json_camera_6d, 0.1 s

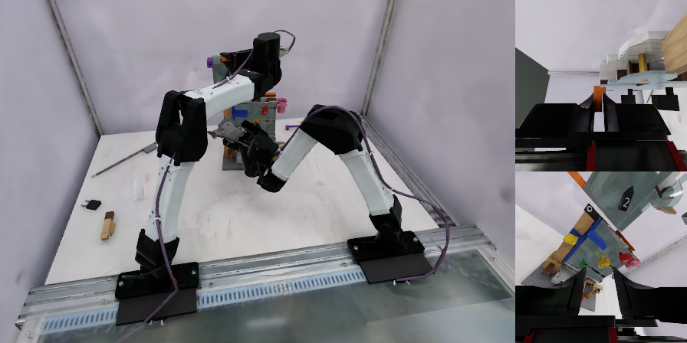R -26 -136 1024, -22 -76 61, 72 -55 -43, 54. L -93 -343 935, -54 -54 65, 0 77 64, 12. Camera 727, 0 -77 -63
{"right": {"position": [-0.026, -0.136, 1.024], "rotation": [-0.663, -0.345, -0.664, 0.717, -0.549, -0.429], "gripper": 0.054}, "left": {"position": [-0.093, -0.343, 0.935], "rotation": [0.843, -0.346, 0.413, 0.001, 0.767, 0.641], "gripper": 0.012}}

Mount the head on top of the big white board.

{"right": {"position": [-0.026, -0.136, 1.024], "rotation": [-0.662, -0.346, -0.665, 0.718, -0.549, -0.429], "gripper": 0.054}, "left": {"position": [-0.087, -0.340, 0.942], "rotation": [0.845, -0.332, 0.419, -0.010, 0.774, 0.633], "gripper": 0.000}}
